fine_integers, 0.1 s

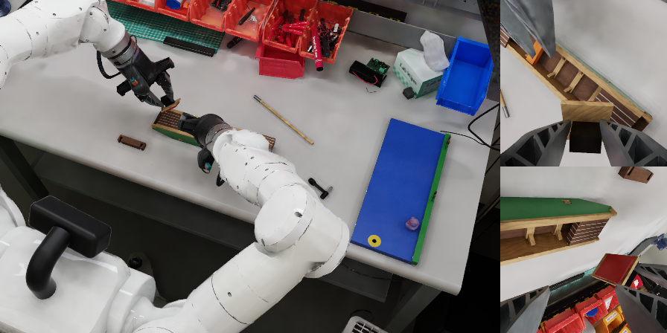R 503 81 128, 43 71 -55, -50 70 51, 53. L 512 175 129, 13 -41 -90, -66 64 -38, 24. Camera -101 -397 1181, 45 24 -86, 48 -88 0
50334,8141,12803,-4272,22832,9326,5330,51198,17537,12913,11281,-28184,6782,2363

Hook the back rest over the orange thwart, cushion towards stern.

49644,8611,13161,-5677,22022,8187,5190,51808,16323,13222,12932,-26908,6117,0
